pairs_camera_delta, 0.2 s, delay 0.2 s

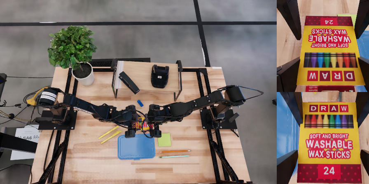R 56 181 967, -51 36 78, 0 -91 42, 79. L 6 182 971, 73 28 62, 0 91 -42, 65. Camera 1051, 1 -42 -91

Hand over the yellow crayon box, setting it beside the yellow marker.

R: position x=+6 y=-3 z=-6 rotation rx=+0.1 ry=+0.3 rz=+0.1 grip=+1 | L: position x=+0 y=+0 z=+0 grip=-12
